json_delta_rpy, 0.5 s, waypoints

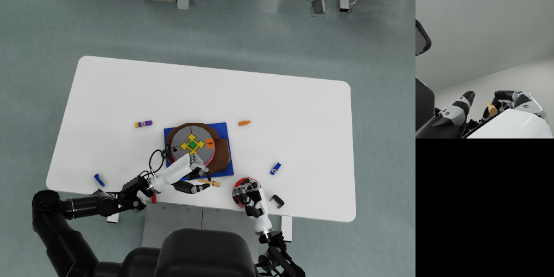R 277 -121 242, 19 55 81, 95 9 -28, 26, tips 13 127 187, 15 173 205, -4 127 155, -24 136 149, -45 144 144. L 285 -26 256, -33 -92 19, 90 -25 36, 7, tips 17 114 198, 13 157 212, 23 124 157, 41 135 149, 59 146 140. Camera 66 -23 1223, 34 1 -94, 9 -100 2

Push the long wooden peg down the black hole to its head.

{"right": {"position": {"x": 2.5, "y": 5.7, "z": 9.2}, "rotation": {"roll": 1.0, "pitch": 0.1, "yaw": -0.2}, "little": {"little_x": 0.0, "little_y": 0.0, "little_z": -0.1}}, "left": {"position": {"x": -1.9, "y": -45.5, "z": 32.9}, "rotation": {"roll": -10.2, "pitch": 0.2, "yaw": -1.0}, "grip": 0.00, "thumb": {"thumb_x": 0.0, "thumb_y": -0.1, "thumb_z": 0.0}, "little": {"little_x": 0.0, "little_y": 0.0, "little_z": -0.1}}}
